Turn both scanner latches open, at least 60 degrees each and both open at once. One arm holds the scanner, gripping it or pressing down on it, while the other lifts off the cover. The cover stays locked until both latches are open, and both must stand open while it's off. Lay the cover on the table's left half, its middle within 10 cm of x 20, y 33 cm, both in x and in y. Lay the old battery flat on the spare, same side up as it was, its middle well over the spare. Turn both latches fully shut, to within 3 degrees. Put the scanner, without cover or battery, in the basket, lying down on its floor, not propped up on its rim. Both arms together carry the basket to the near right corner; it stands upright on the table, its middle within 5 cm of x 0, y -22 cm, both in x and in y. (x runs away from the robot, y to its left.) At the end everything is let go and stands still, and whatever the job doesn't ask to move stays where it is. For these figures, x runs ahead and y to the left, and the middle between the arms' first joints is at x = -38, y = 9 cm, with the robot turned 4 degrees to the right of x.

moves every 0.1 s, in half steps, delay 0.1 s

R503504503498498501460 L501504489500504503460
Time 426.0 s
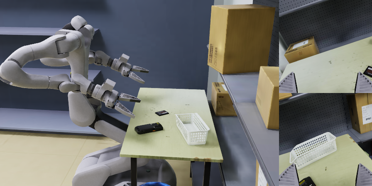C520 R499660629591540490478527406119e342605607 L511658758592537489477528407119e348621758

R502506506498496501460 L503506479500506503460
R506514513497490503460 L506510458500514506460e516526563
R509524519494486505468e504518505 L505518439501520510460e532542581
R510534526491484508478e508526503 L508522413503528513460
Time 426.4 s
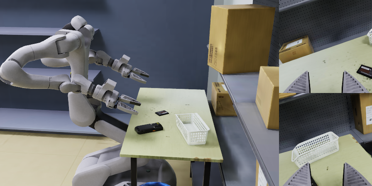C520 R500661631591541494483524404057e343606605 L512661752589541482470526408055e351625764

R515534526490482506500 L512524396502534514460
R519534531490478506500 L516524390500536516473
R518538535490476506500 L517524389500536516493
R517540538488476508500e536526477 L520524389502536514500
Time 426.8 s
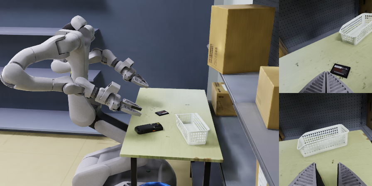C520 R502668637589545503495516401043e348610603 L513667730577552462446521419000e369641777

R519540537489476509500e538530477 L521526391502536514500
R520536535491476508500 L521526394502536514500e675554527
R519536534490476506500 L524526397502536514500e675536514
R519536534488476508500 L525526395502536514500
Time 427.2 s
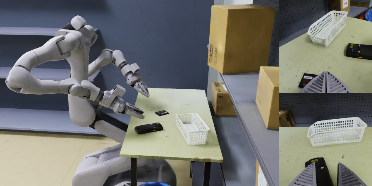C520 R506676645585550514512507401043e356614597 L514674706556560444424512437000e402655785

R519538537488476508500 L524526397502534514500
R518532535490478506500 L523522408502530514500
R514528531492480507500 L521520418502528511500e626480495
R511524525494484505500 L520514437502522509500e598478499
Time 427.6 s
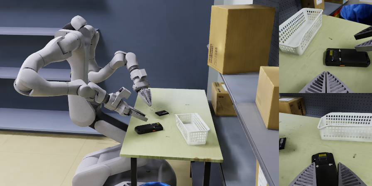C520 R509684653579556524529500404043e368616589 L516681682530566431408501460000e433656785

R509520519495488504500 L520512459502514506500
R505510509497494503500 L511506477500508503500
R500504503 L505498490e514494504
R497504503 Le508494506
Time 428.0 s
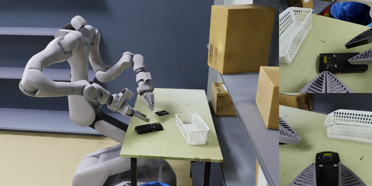C520 R510686655577558526534497406043e374616587 L519683676524567430406499466000e444653784

R497504503 L503500503
R497502503
hold
hold
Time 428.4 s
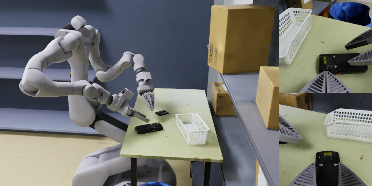C520 R510686655577558526534497406043e374616587 L519683676524567430406499466000e444653784

hold
hold
R503502500 L503504492
R506504500 L508508482
R510508499 L519516462
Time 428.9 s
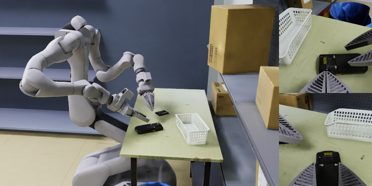C520 R510687655577558527534498406043e374617586 L519683675524567430406499466000e445653783

R516510500501498502500 L531522444e535498464
R521510500e512520505 L535526437e534498457
R523512501502498499500e512526508 L538528440500498500500
R527510497500498497500 L527526452
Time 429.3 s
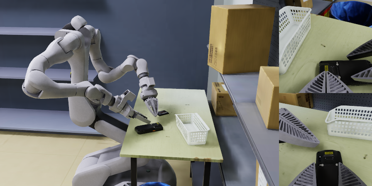C520 R512690656575559528535500406043e377619586 L524689665524568431406498466000e449653777

R527508495 L521522466
R526506496497496497500 L510520484
R521504497 L502518496
R517504498e502522511 L498516501
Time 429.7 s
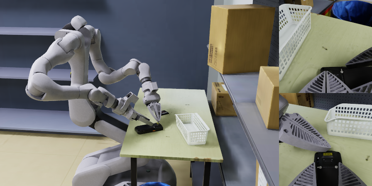C520 R516692656575559530537500407043e380622586 L527693660525568431406498465000e451654772

R514504501e496524514 L498514504
R513502497497498497500 L497514505
R510500494496498495500 L498514507
R506502495 L498514507
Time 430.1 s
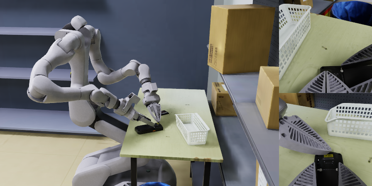C520 R517693657575559531537501407043e381624588 L527694660525567430406499466000e449655772

R506500495 L497514505
R508496493 L497514505
R508496493 L498514507
R506496495 L498514507
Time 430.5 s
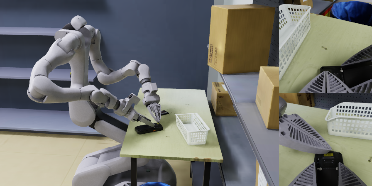C520 R518694657575559531538500407043e381625588 L527694660525567430406499466000e449655772

R505498496 L498514507
L498514507
L498514507
L498514507
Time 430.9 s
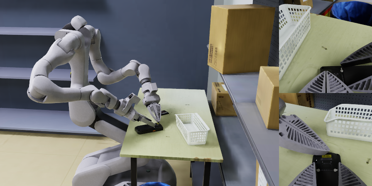C520 R518693656575559530538499407043e381625588 L527694660525567430406499466000e449655772

L498514507
R501502502 L497514505
R504506502500498500500 L497514505
R506506500 L498514507
R503506500 L498514507
R504504502 L498514507
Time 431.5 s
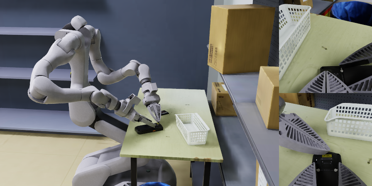C520 R519694656575559531538499408043e382625588 L527694660525567430406499466000e449655772

R504504502 L498514507
R506502500e499512508 L498514507
R506502500e499512508 L497514505
R506502500 L497514505
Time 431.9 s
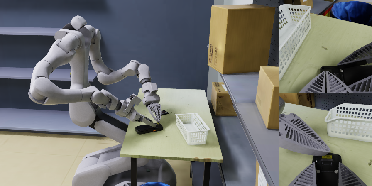C520 R520694657575558531539499408043e382627589 L528694660525566430406499466000e449655772

R504504502 L497514505
R504504502 L497514505
R503504500 L497514505
R500504497500500500489 L497514505
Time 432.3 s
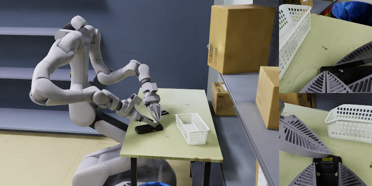C520 R521694658575558531539499408043e383628589 L528694660525566430406499466000e449655772

R499504498500500500489 L497514505
R499502496498502501512 L497514505
R497498500498500501516 L497514505
R496494501501500502511 L497514505
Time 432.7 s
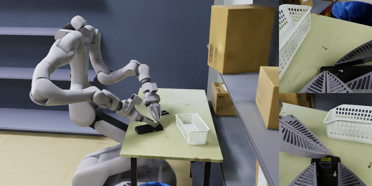C520 R521694657576558530539498408044e383628589 L528694660525566430406499466000e449655772

R496486501 L497514505
R481494503501500504531 L497514505
R472502501501500507531 L497514505
R469506498501500510516 L497514505
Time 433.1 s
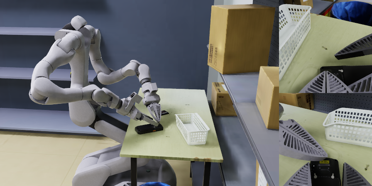C520 R521692656576558530539496408071e383627588 L528694660525566430406499466000e449655772

R472508498501500510500 L497514505
R477508501501500507500 L497514505
R477508501502500506500 L497514505
R477506501502500506500 L497514505
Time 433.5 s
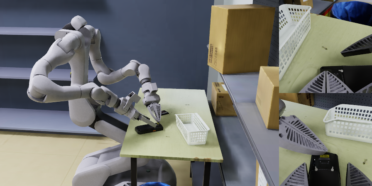C520 R518692654574561529539496408079e381624588 L528694660525566430406499466000e449655772

R477508504502500506500 L497514505
R480508504502500506500 L497514505
R481506503502500506500 L497514505
R480506504502500506500 L497514505
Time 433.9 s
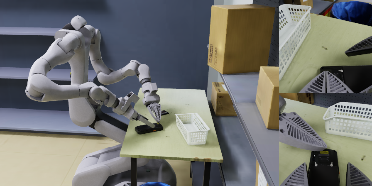C520 R515692653573562528539496408079e380623587 L528694660525566430406499466000e449655772

R481506506502500506500 L497514505
R481506506502500506500 L497514505
R483504505504500505500e487502506 L497514505
R481506503504502505500e487502506 L497514505
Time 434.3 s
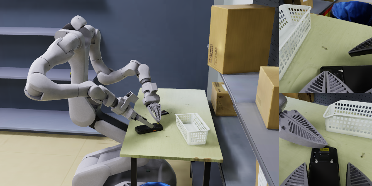C520 R513692653572563529539497408079e378622587 L528694660525566430406499466000e449655772

R484504500 L497514505
R487502501500500506500 L497514505
R487500501500500506500 L497514505
R487498503501500507500 L497514505
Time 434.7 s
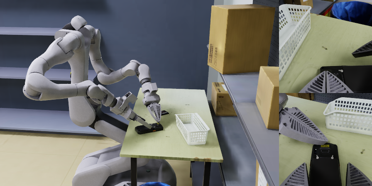C520 R511693652571565528539497408079e377622588 L528694660525566430406499466000e449655772

R487500503 L497514505
R491500505 L497514505
R491502508 L497514505
R491504508 L497514505
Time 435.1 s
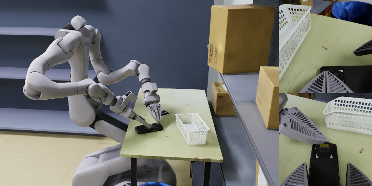C520 R511692652570566527539497408079e377622588 L528694660525566430406499466000e449655772

R492504507 L497514505
R492502507 L497514505
R495502504 L497514505
R497502503 L497514505
L497514505
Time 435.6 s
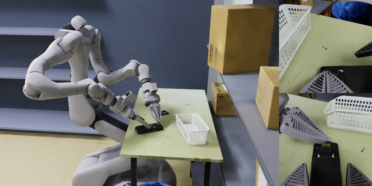C520 R510692652569566528539498408079e377621588 L528694660525566430406499466000e449655772

L497514505
R498502501 L497514505
R498506501 L497514505
R497510500 L497514505
R500512497 L497514505
R503512497 L497514505
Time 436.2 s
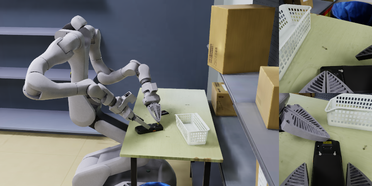C520 R509694653568567529539500408079e377622588 L528694660525566430406499466000e449655772

R506510495 L497514505
R512504492495500494500 L497514505
R512502492495500494500 L497514505
R510498494 L497514505
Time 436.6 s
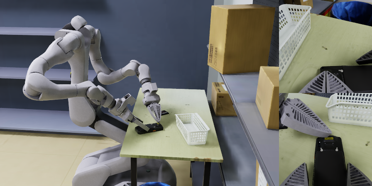C520 R508697654568567529538500408080e377622588 L528694660525566430406499466000e449655772

R509498492 L497514505
R508498491497498497493 L497514505
R508498491497498497493 L497514505
R506498492497500497485 L497514505
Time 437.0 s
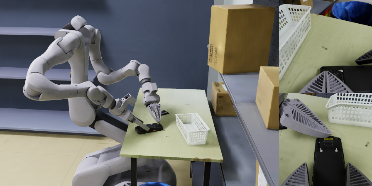C520 R509697653569567529538500408075e377622588 L528694660525566430406499466000e449655772

R505498496497498497485 L497514505
R503498500497498497485 L497514505
R503498500499498498485 L497514505
R503498500499498498493 L497514505
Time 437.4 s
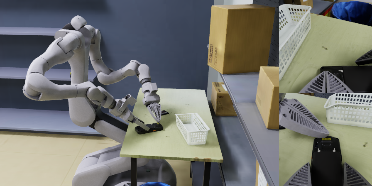C520 R509697652569567528538500407065e377622588 L528694660525566430406499466000e449655772

R503498500499498498493 L497514505
R503498500499498498493 L497514505
L497514505
L497514505
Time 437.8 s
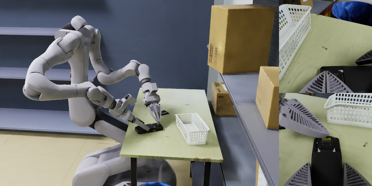C520 R509697652569567528538500408065e377622588 L528694660525566430406499466000e449655772

L497514505
L497514505
L497514505
L497514505
L497514505
R503496500 L497514505
R503496500 L497514505
R503492500 L497514505
R501490502 L497514505
R497482500 L497514505
R496476498499500496490 L497514505
R485476498502500496490 L497514505
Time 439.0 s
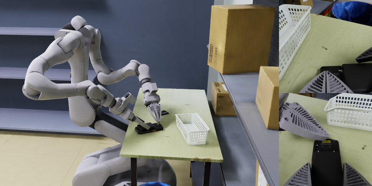C520 R509693652570566528539499408065e375621588 L528694660525566430406499466000e449655772

R478472496502500493490 L497514505
R470476497500500494490 L497514505
R464480502502500496490 L497514505
R463486509 L497506505
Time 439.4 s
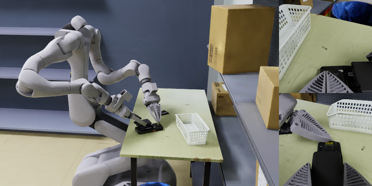C520 R504689653571563530539500408065e368618591 L528694660525566430406499466000e449655772

R458492516 L497500505
R463492527497498497490 L499474511
R469494535 L502450514
R474494552497492497490 L514422525
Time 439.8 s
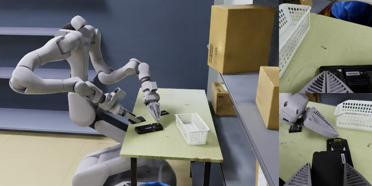C520 R496688658571563531540500408065e361615593 L527691661524567430406498466000e451653773

R480492563497488497490 L518408532
R498492571497488497490 L542412545
R521492575496490495490 L562424555
R551488583496492495490 L578442562
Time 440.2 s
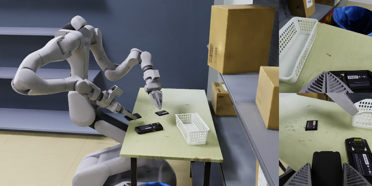C520 R491689672568564536546500411064e365618592 L531675668524567430406498466000e461646778

R578484586496492495490 L592458565e551440549
R609476588496494493490e647646552 L601464566e549434550
R628474600498496491490e654660596 L611464575
R637470614499496490490e661650625 L605464570
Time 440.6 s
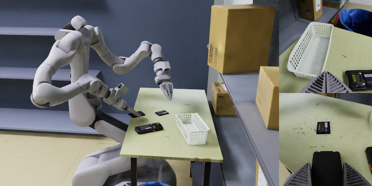C520 R498692688565566537549501413064e386635596 L548666680523567430406497466000e471635786

R638466621499494490490e661616635 L595464563
R628464609502496493490 L576470550e532438530
R607476600 L560476541e526440530
R600484601502498499490 L541486531
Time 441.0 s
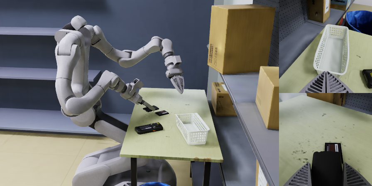C520 R520691710565566538552499415064e413656619 L564661691523567430406497466000e478625791

R598486600500496497490 L519492513
R600486596
R605486592499500496490 Le503480516
R606484593499498496490e600466577 Le503476519
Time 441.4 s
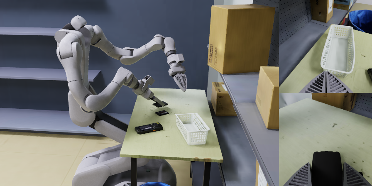C520 R536692730562567541555500416064e432657638 L567659693524567430406498466000e479621793

R606484593e597456574 L509498511
R601488582499500496490
R590494578
R568504562
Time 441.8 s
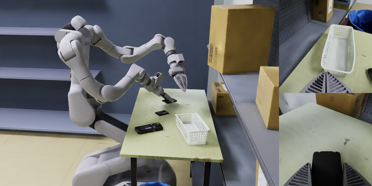C520 R553694749561567542557500418064e448650652 L568659694525568431406499465000e479618795

R549512550 Le500480516
R532518528 Le502478517
R522518516 L505498509
R517512504
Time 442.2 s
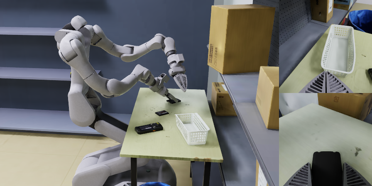C520 R559698759561567542556501417064e453646660 L568659694525568431406499465000e480616796

R514504498
R514498495496500495514
R512498495496500495514
R510496494497500497511
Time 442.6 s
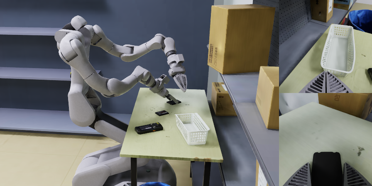C520 R560700760561567542557500418070e453646661 L568660694524568431406498465000e480616797

R512496492
R511496491
R512496489
R510496494
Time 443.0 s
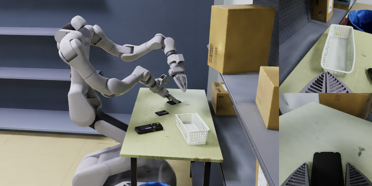C520 R560700760561567542557500418076e453646661 L568659694525568431406498465000e480616797

R507496496
R503498497
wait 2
R502494499
R499488498
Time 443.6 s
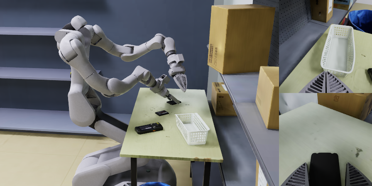C520 R561700759562567542557499418076e453645660 L568659694524568430406498465000e480616797

R492474488
R486466481
R468466464503500503493
R455466449503500503493
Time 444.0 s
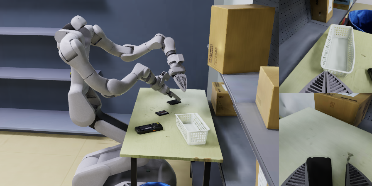C520 R562692754564565540556496417075e453646658 L568659694524568430406498465000e480616797

R442478425501500504485
R432488411501500504488
R426502397503504503494
R422514393503504503500
